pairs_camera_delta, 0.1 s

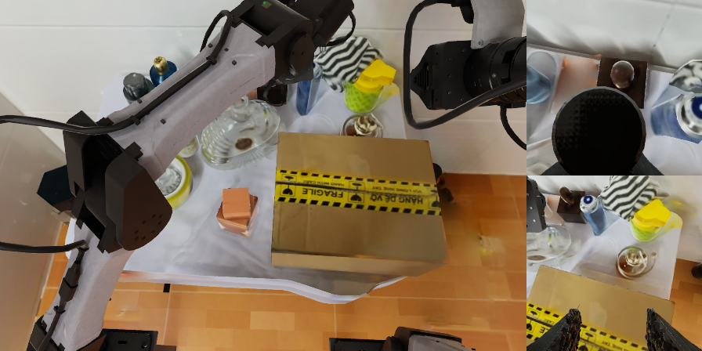R 207 -119 457, -21 -19 96, 97 -11 19, 44. L 16 -193 655, -11 -22 97, 99 -13 8, 17. Camera 678, -1 -43 -90

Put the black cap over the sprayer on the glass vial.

R: position x=+33 y=+31 z=-7 rotation rx=-5.1 ry=+7.4 rz=+3.1 grip=+1 | L: position x=+19 y=+17 z=+36 rotation rx=+3.3 ry=-5.8 rz=-8.7 grip=-14
